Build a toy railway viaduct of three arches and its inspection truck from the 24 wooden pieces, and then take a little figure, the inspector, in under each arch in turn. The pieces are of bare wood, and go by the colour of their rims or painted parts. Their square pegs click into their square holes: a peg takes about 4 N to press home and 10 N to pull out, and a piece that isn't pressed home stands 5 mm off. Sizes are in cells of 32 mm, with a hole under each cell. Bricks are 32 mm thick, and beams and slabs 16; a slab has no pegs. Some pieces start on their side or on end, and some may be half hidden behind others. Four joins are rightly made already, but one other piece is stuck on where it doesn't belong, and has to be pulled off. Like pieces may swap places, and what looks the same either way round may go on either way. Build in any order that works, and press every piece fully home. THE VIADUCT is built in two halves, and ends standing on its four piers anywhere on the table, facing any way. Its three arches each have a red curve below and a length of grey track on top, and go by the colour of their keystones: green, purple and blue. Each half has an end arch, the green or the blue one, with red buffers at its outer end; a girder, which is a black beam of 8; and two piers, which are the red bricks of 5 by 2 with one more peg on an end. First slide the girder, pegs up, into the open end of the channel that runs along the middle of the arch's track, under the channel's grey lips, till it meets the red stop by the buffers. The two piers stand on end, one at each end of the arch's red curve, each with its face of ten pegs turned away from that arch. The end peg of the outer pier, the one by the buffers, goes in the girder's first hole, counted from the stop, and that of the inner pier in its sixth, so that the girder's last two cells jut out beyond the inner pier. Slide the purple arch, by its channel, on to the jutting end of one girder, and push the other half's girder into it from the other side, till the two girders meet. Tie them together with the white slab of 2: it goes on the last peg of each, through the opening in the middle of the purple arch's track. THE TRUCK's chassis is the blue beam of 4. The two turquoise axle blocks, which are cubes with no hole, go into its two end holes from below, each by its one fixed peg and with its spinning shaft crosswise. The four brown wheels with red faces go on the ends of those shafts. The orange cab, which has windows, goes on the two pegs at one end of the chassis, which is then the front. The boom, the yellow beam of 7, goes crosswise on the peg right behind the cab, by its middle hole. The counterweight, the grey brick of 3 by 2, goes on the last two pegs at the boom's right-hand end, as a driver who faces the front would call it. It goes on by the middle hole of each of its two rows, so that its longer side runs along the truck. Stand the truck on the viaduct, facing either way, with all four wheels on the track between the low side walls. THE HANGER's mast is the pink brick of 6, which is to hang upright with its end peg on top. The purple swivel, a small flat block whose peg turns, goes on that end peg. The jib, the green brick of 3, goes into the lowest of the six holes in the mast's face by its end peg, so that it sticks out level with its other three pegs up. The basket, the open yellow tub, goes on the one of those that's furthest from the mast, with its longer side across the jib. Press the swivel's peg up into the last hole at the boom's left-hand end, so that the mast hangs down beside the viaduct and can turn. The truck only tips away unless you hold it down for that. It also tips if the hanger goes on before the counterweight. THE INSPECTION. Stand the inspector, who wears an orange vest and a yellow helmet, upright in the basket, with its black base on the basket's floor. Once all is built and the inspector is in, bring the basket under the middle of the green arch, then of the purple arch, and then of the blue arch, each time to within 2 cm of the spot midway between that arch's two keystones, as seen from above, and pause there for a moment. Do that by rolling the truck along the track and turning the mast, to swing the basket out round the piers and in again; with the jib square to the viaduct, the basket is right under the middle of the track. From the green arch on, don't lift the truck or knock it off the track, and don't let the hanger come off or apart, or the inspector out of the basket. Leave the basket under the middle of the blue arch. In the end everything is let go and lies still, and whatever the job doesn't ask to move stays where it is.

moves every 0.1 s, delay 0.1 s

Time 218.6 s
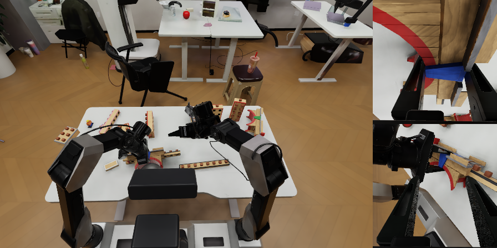C551 R488648353418554519555568548051 L457689348517597517483486597038

L499503499
L499502499
L499502499
L499502499
L499502499
L499501499
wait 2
L499500500500500500522
L500500500500500500522
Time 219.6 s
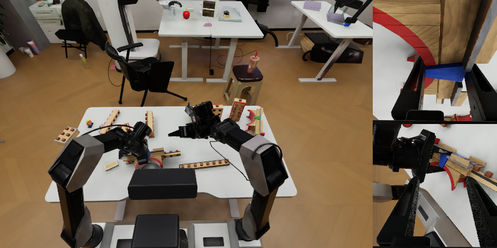C551 R488648353418554519555568548051 L458689348516597517483485597039

L500500500500500500518
hold
hold
hold
